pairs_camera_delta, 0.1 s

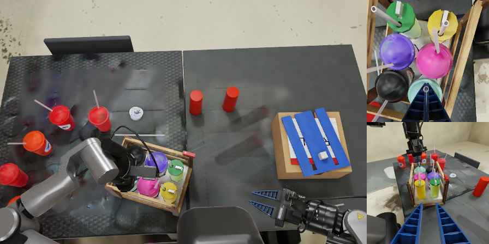R 219 235 976, -88 -18 45, 36 -86 36, 23. L -166 194 1112, 27 32 91, -6 95 -32, 0. Camera 1308, -1 -38 -92

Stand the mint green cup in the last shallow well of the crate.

R: rotation rx=+0.0 ry=+0.0 rz=+0.1 grip=+1 | L: position x=-1 y=+3 z=+0 rotation rx=+0.4 ry=+0.2 rz=-0.1 grip=-1
